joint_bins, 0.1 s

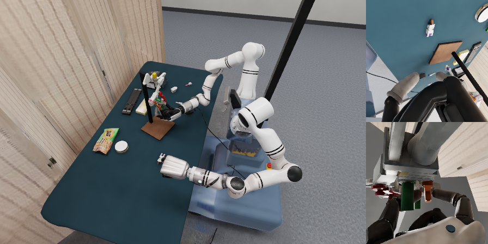R joints 58 -116 14 -54 -97 62 -160, 463 39 244, 70 4 72, 34 86 -38, 17, tips 14 96 115, 4 116 149, -8 77 94, -25 82 78, -43 76 77. L joints 42 -105 -96 -108 40 -35 90, 297 375 229, 30 -62 -73, 91 -4 41, 24, tips 18 95 116, 44 117 141, 34 76 79, 51 74 70, 61 81 51. Camera 133 785 1053, 15 -63 -76, -97 -24 0

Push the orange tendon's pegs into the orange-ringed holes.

128 128 128 128 128 128 129 63 128 128 128 128 128 128 128 128 128 128 128 128 128 128 128 128 128 128 128 128 128 128 76 128 128 128 128 128 128 128 128 128 128 128 128 128 128 128
